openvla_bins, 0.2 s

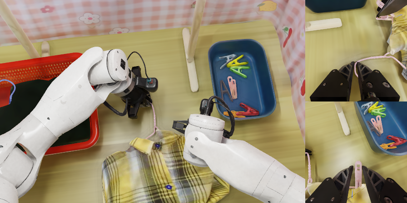R 130 74 1067, 9 -6 99, 98 20 -8, 25. L -13 4 1115, 42 35 84, -6 93 -36, 5. Camera 1057, 0 -36 -93

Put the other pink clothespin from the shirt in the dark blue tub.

128 128 129 128 128 128 82 128 128 128 128 128 128 0
